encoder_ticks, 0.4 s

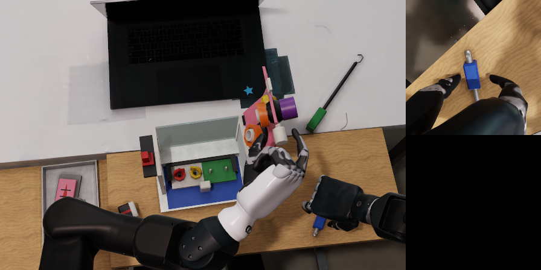R joints -49 -64 73 -8 -38 -15 11, 361 -246 30, -7 1 -100, 58 81 -3, 39, tips 10 89 163, 11 149 178, -5 100 117, -19 108 113, -38 117 111. L joints -67 12 -70 -22 117 9 -49, 424 -120 336, 100 -4 -9, 0 -93 36, 41, tips 10 97 159, 11 161 162, 26 112 111, 34 109 111, 57 108 108. Camera 117 6 1117, 37 -1 -93, -3 -100 0
1492,1322,2877,1956,1613,1877,2172,39,10,89,163,11,149,178,-5,100,117,-19,108,113,-38,117,111,1281,2184,1255,1798,3375,2148,1488,41,10,97,159,11,161,162,26,112,111,34,109,111,57,108,108

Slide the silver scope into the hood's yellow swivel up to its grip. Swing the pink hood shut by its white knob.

1506,1332,2888,1984,1593,1879,2146,37,10,89,163,11,150,179,-5,100,117,-19,108,113,-38,117,111,1295,2173,1245,1826,3390,2160,1508,39,10,97,159,11,161,162,26,112,111,34,109,111,57,108,108
